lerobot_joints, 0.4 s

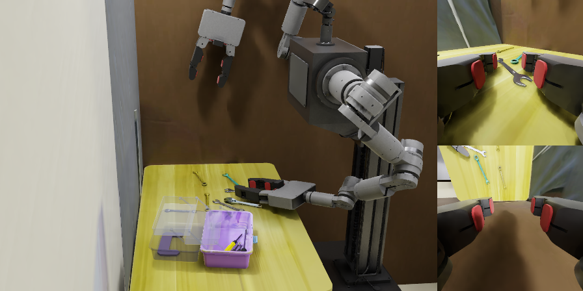R joints -77 -108 93 -103 18 -73 89, 384 -410 413, 29 -1 -96, 96 -1 29, 106. L joints -40 -104 140 -75 11 -29 36, 252 -143 24, 68 -71 -15, -73 -69 -5, 76. Camera 566 1773 911, -10 -93 -34, -99 11 0
{"right_j1.pos": -76.8, "right_j2.pos": -107.9, "right_j3.pos": 93.0, "right_j4.pos": -103.4, "right_j5.pos": 18.3, "right_j6.pos": -72.9, "right_j7.pos": 89.1, "right_grip.pos": 100, "left_j1.pos": -40.1, "left_j2.pos": -104.5, "left_j3.pos": 139.7, "left_j4.pos": -75.1, "left_j5.pos": 10.6, "left_j6.pos": -29.2, "left_j7.pos": 36.4, "left_grip.pos": 72}

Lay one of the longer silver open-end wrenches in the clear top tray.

{"right_j1.pos": -76.8, "right_j2.pos": -107.9, "right_j3.pos": 93.0, "right_j4.pos": -103.4, "right_j5.pos": 18.3, "right_j6.pos": -72.9, "right_j7.pos": 89.1, "right_grip.pos": 100, "left_j1.pos": -41.6, "left_j2.pos": -103.0, "left_j3.pos": 141.6, "left_j4.pos": -75.2, "left_j5.pos": 4.3, "left_j6.pos": -28.9, "left_j7.pos": 40.1, "left_grip.pos": 70}
